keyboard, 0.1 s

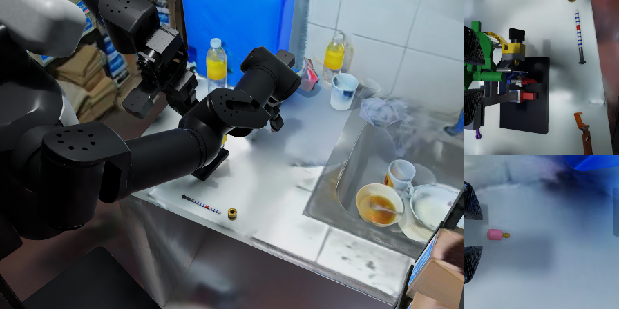R 111 1029 1000, 20 94 29, 78 2 -63, 28. L -104 848 859, 13 97 22, -81 -2 58, 25. Camera 1068, 0 76 65, 100 0 0

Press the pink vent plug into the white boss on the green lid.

R> d3 s1
